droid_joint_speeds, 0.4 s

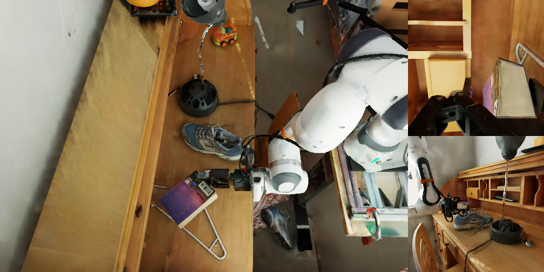R joints 20 34 3 -137 -155 100 85, 610 152 116, 100 -3 -6, -6 0 -100, 65. Camera 574 453 1052, 3 -44 -90, -100 -3 -2

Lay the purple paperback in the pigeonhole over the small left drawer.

[0.00, 0.00, 0.00, 0.00, 0.00, 0.00, 0.00, 0.77]
